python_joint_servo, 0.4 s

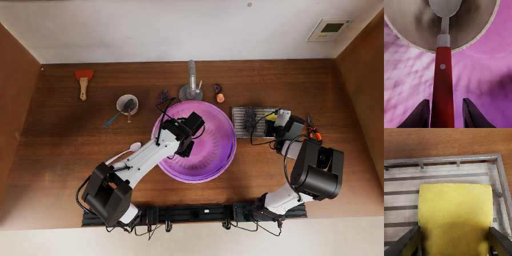R joints -23 104 35 25 -13 -12, 385 -373 29, 73 -7 -68, -10 -99 -1, 51. L joints -42 96 72 -63 -8 -20, 248 64 110, 10 8 -99, -35 -93 -11, 28. Camera 28 25 915, 36 -2 -93, -3 -100 1
right.servo_j([-0.398, 1.811, 0.619, 0.432, -0.223, -0.208])
right.gripper.move(0.051)
left.servo_j([-0.728, 1.674, 1.255, -1.095, -0.140, -0.353])
left.gripper.move(0.028)

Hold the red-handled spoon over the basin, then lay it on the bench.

right.servo_j([-0.391, 1.818, 0.603, 0.439, -0.201, -0.201])
right.gripper.move(0.043)
left.servo_j([-0.722, 1.674, 1.247, -1.091, -0.140, -0.351])
left.gripper.move(0.019)
